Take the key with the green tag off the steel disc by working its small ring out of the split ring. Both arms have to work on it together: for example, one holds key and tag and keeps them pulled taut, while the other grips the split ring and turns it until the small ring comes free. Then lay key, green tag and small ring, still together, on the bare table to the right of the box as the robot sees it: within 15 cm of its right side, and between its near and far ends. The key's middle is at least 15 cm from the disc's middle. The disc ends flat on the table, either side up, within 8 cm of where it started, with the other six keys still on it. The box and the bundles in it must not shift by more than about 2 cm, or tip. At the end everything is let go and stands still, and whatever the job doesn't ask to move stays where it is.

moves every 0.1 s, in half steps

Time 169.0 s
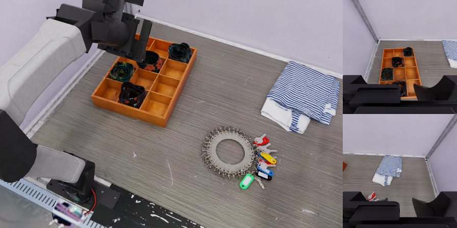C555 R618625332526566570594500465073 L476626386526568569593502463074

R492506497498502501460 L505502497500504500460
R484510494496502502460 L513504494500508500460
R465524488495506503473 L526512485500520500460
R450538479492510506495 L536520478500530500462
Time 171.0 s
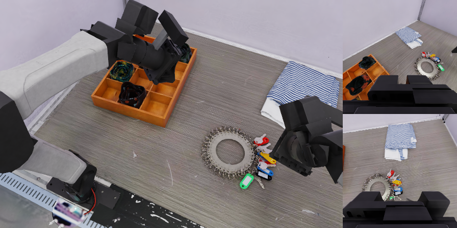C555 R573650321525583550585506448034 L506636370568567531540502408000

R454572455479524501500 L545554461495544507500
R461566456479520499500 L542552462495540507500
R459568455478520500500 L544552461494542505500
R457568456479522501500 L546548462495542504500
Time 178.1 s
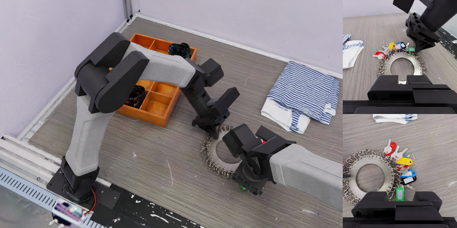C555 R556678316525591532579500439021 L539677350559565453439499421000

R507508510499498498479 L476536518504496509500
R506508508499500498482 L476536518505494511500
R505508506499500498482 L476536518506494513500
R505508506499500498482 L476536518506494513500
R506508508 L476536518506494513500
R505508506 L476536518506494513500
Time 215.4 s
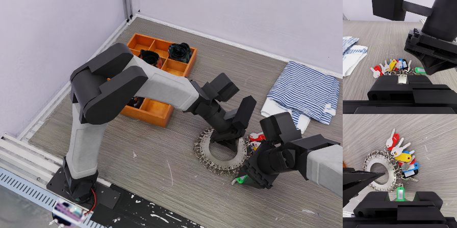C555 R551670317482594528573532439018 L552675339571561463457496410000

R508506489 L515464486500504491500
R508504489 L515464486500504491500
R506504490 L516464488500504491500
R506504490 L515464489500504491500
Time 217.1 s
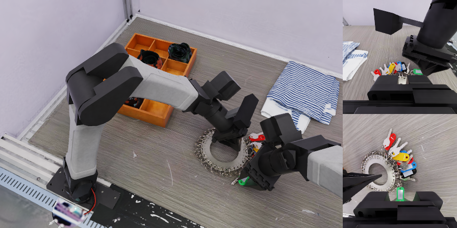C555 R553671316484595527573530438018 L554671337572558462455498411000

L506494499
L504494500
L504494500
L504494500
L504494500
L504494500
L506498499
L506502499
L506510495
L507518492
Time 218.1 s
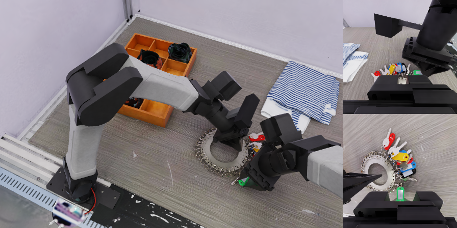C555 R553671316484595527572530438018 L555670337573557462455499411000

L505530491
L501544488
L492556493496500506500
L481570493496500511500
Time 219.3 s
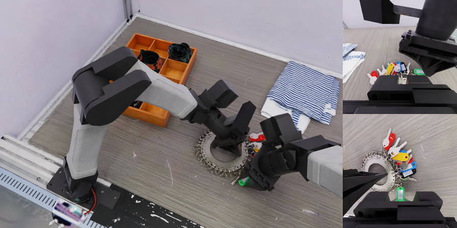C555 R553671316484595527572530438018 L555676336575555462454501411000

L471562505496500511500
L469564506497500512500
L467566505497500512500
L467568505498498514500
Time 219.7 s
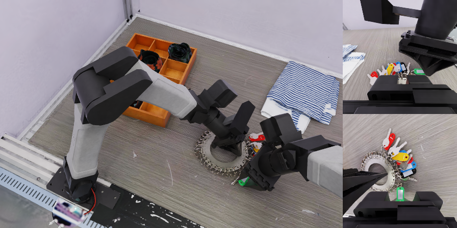C555 R553671316484595527572530438018 L555676336575553460452502412000

L467566505498498514500
L467566505499496516500
L467566505497496517500
L467566505497496517500
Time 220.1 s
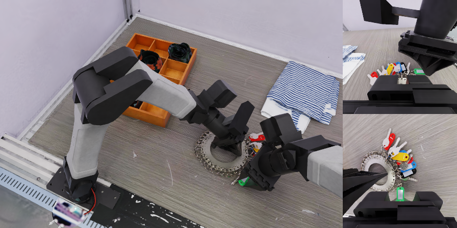C555 R553671316484595527572530438018 L555676336575552460452503412000

L465566506497496517500
L465566506497496517500
L467568505497496517500
L465566506497496517500
L465566506497496517500
L465566506497496517500
L467568505498496519500
L465568506498496519500
L467566505498496519500
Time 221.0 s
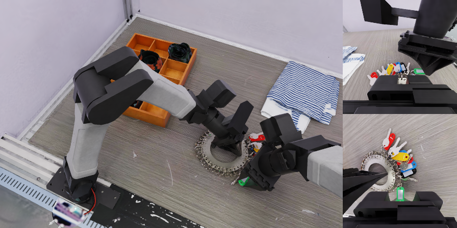C555 R553671316484595527572530438018 L555676336576551459451503413000

L466564503498494519500
L466564503499494521500
L467564505499494521500
L466564503497494521500
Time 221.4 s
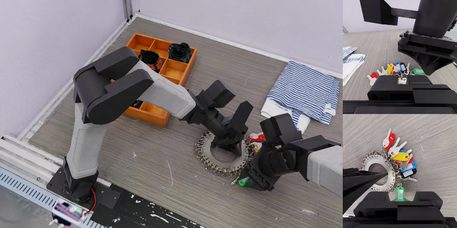C555 R553671316484595527573530438018 L555676336576551459451503413000

L466564503497494521500
L462568505498492523500
L460570504497492526500
L453578503497492530500
L445584500494490534500
R501502497498498501490 L435594498493488541500
R503502492496498500490 L425604496492486548500
R505502487493498499490 L413614495490484553500
R506502480490498498490 L404624493489484561500
R506502480490498498490 L403624491489484561500
R506502480490498498490 L405622492490484558500
R507502481490498498490 L405622492490484558500
R505502482491498500490 L406622494490484558500
R504502485491498500490 L406622494490484558500
R504502485493498499490 L405622492490484558500
R504502485493498499490 L406620494490484558500
R504502485493498499490 L406620494490484558500
R504502485493498499490 L406622494490484558500
R504502485493498499490 L406620494490484558500
R504502485493498499490 L406620494490484558500
R505502487493498499490 L406620494490484558500
R503502488493500499490 L406622494490484558500
R500500500500500500490 L500500500500500500500
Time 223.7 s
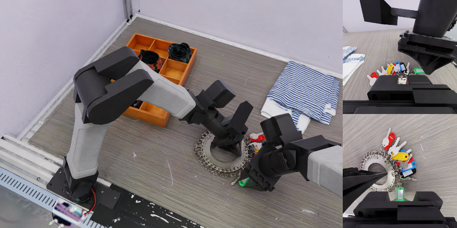C555 R553671315484595526573529438018 L555676335576551459451503413000

hold
L496506502
R499498507 L495510504
R495496518508500503490 L495510504
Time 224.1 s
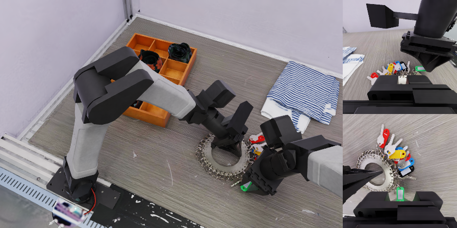C555 R554672312486597521573525437018 L555676335576550458450503413000

R492496521511500504490 L495510504
R492496521511500504490 L495510504
R492496521511500504490 L495510504
R492496521511500504490 L495508503
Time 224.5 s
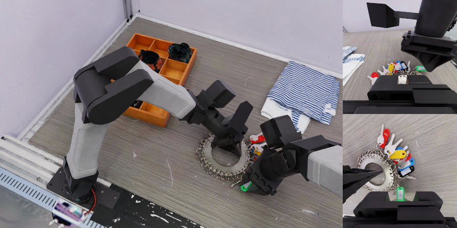C555 R554672312486597521574525437018 L555676336576551459451503413000

R493496523511500504490 L495508503
R492496521511500504490 L496508500
R494496520508500503490 L496506500
R495496518508502503490 L495506498
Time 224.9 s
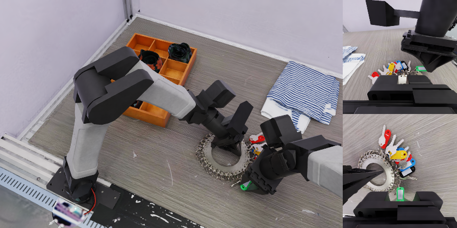C555 R554672313485596522574526437018 L555676336576551460451503413000

R494496516508502503490 L495506498
R494496516508502503490 L495506498
R494496516508502503490 L495502498
R494498516507502501490 L495496498
R496498515507502501490 L500492496501496511500
R495498513 L504486494503494516500
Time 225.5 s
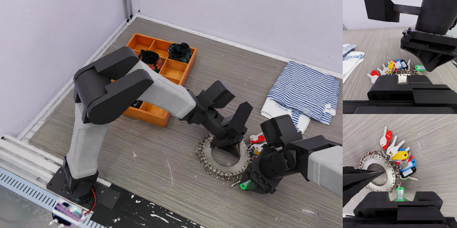C555 R553671313485596523574527438018 L554677336574554460452501412000

R497498512 L512484492508490525500
R496498511 L520482486510486531500
R496498511 L516492483511486532500
R496498511 L508506485509484533500
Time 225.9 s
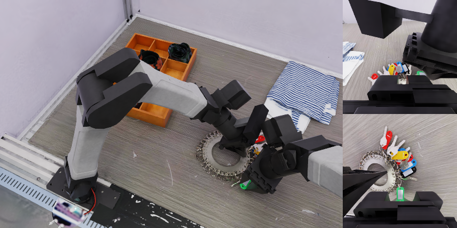C555 R553671313485596523574527438018 L559674334569564467455502410000

R497498512 L492526493506486531500
R497498512 L484540499501488526500
R498500510 L477550498498490523500
R498500510 L473550495495494522500
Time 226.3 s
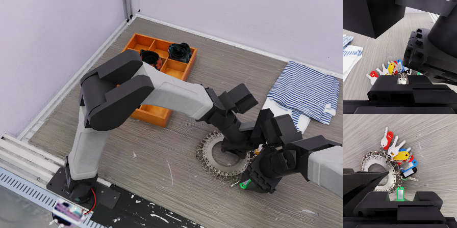C555 R553671314485596524573527438018 L558676334565571471460500409000

R499500507 L470550492495494522500
R499500507 L464556490494496525500
R499500507 L462558489495496527500
R499500507 L457564489494496529500
R499500507 L455568488494494529500
R499500507 L449572487493494532500
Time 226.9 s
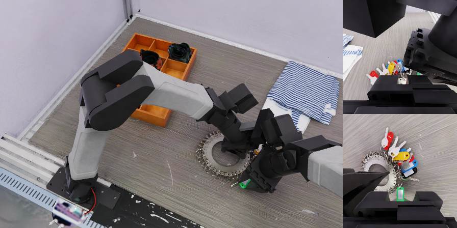C555 R553671314484596525573528438018 L558676334565571472460500408000

R498500505 L447574487494494534500
R500500504 L445578486492494535500
L442582486493494537500
L442580486493494537500
L442580486493494537500
L442580486493494537500
L442580486493494537500
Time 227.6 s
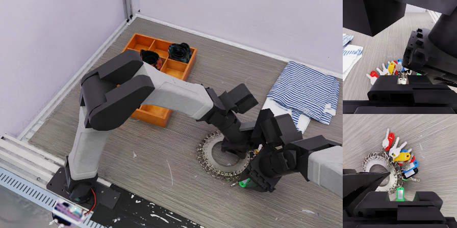C555 R553671315484595525573529438018 L558676334564571472460500408000

L442580486493494537500
L442580486493494537500
L442580486493494537500
L442580486493494537500
L442580486493494537500
L442580486493494537500
L442580486493494537500
L442580486493494537500
R499500498 L442580486493494537500
R501500497501500502490 L442580486493494537500
R501500493 L442580486493494537500
R501500488502502504490 L442580486493494537500
R499498483505504506490 L442580486493494537500
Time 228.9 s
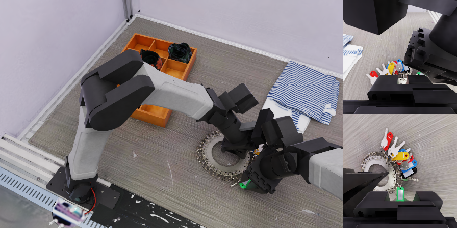C555 R553671313484595526572529437018 L558676334564571472460500408000

R499498483505506506490 L442580486493494537500
R498496486506506508490 L442580486493494537500
R495496489506506508490 L442580486493494537500
R494496487504506509490 L442580486493494537500
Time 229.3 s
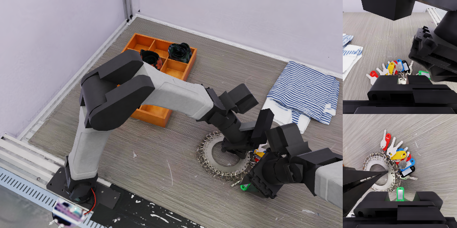C555 R554671312483593531570534437018 L558676334564571472460500408000

R490494485504504509490 L442580486493494537500
R488492488504504509490 L440580486493494537500
R484490490504502509490 L441580488493494537500
R482488491505502511490 L441580488493494537500
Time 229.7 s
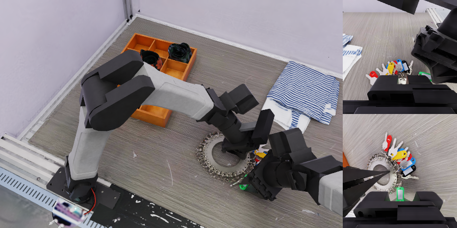C555 R553670313480591537566540436018 L558676333564571471460499408000

R480488492505502511490 L441580488495494536500
R480486494505502511490 L439580489495494536500
R477484498505500511490 L440580491495494536500
R474480501505498511490 L440580491495494536500
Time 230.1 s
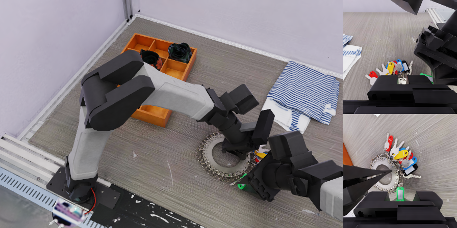C555 R551670313479589540563544436018 L558676333564571471460499408000

R471478505506496513490 L440580491495494536500
R467474509506494513490 L440580491495494536500
R465470515509494514490 L440580491495494536500
R462468518509494514490 L440580491495494536500
